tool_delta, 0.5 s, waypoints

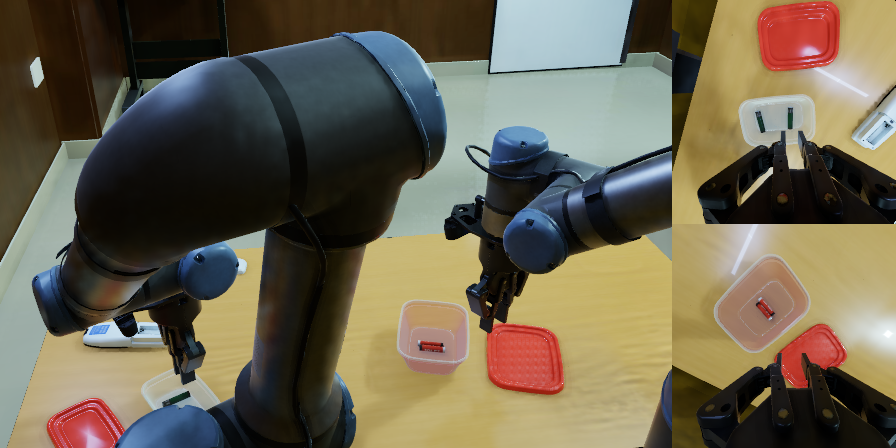R 254 688 854, 0 100 0, 75 0 66, 32. L -231 720 770, 0 100 0, -57 0 82, 21. Camera 775, 0 51 86, 100 0 0

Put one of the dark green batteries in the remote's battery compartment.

R407560506500500594499 L500500500500500500501
